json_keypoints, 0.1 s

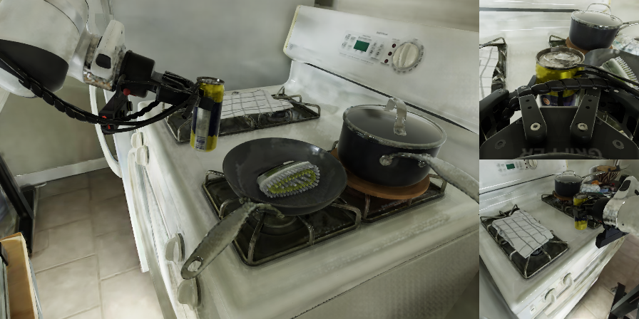R 512 107 144, 81 -47 -35, -47 -88 9, 58. Camera 234 -372 351, 51 68 -53, 81 -59 3
{"arm": {"points": [414.2, 163.3, 186.0, 529.7, 141.6, 140.3, 493.5, 73.3, 147.0]}}

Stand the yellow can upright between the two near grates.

{"arm": {"points": [415.3, 177.9, 165.9, 525.7, 134.1, 140.5, 506.6, 102.2, 140.0]}}
